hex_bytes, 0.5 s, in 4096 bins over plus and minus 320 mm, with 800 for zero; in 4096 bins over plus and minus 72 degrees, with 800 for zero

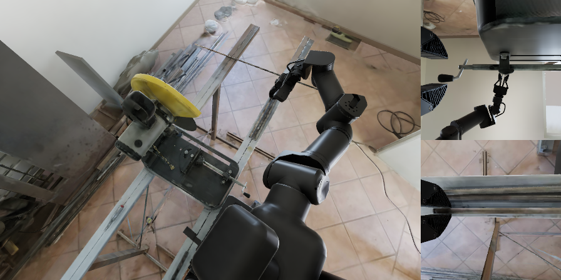R 329 994 637, -18 98 11, -84 -21 49, 8. L 103 921 71, 52 9 85, 5 -100 8, 36. Camera 1025, 0 93 36, 100 0 0

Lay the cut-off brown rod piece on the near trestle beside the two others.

7FE7F284E800800800FFF800800800800800800A76
